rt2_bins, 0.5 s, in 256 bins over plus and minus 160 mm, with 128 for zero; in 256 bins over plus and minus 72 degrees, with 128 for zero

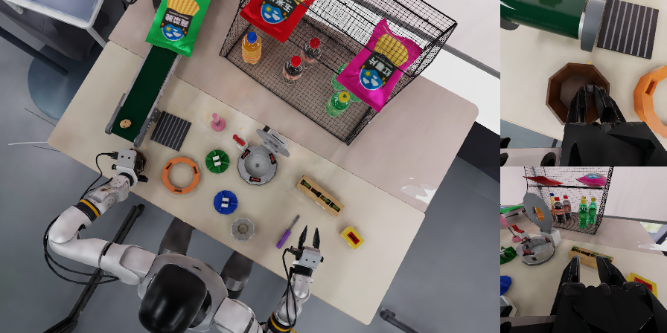R 277 -233 153, 92 22 -31, 24 -97 1, 23. L 210 335 26, 55 17 -82, 32 -95 1, 13. Camera 263 -42 1268, 8 4 -100, 47 -88 0

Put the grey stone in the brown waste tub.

0 128 128 128 128 128 128 179 129 128 128 128 128 128 255
